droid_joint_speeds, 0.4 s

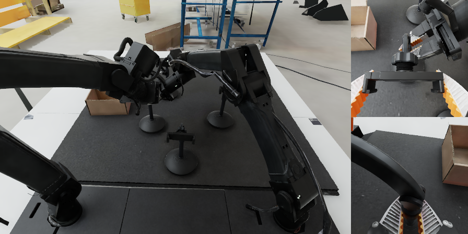R joints 36 141 120 -48 -53 -62, 394 114 130, -22 81 -55, 97 25 -2, 16. L joints -38 77 53 -25 -28 -28, 325 116 200, 74 -2 -67, -2 -100 1, 73. Camera -207 -4 561, 76 2 -65, 2 -100 0

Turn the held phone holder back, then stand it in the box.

[0.00, 0.00, 0.01, -0.01, 0.00, -0.01, 0.89, 0.00, -0.01, -0.02, 0.02, 0.01, 0.02, 0.36]
